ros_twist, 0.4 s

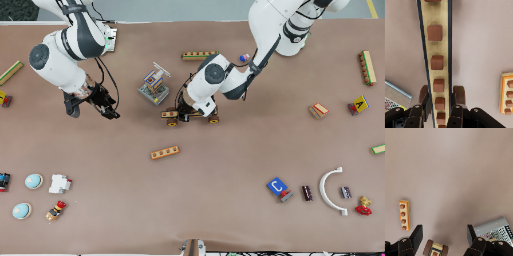R 470 -293 204, 0 26 -97, -91 -39 -11, 68. L 442 -48 102, -2 -40 -92, 99 8 -6, 31. Camera 861 37 1038, -35 -2 -94, -1 100 -2

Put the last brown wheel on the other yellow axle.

right_twist: {linear: {x: -0.001, y: -0.001, z: 0.004}, angular: {x: 0.00, y: -0.01, z: -0.01}}
right_gripper: {position: 0.067}
left_twist: {linear: {x: 0.001, y: -0.002, z: -0.047}, angular: {x: 0.01, y: -0.03, z: -0.06}}
left_gripper: {position: 0.000}
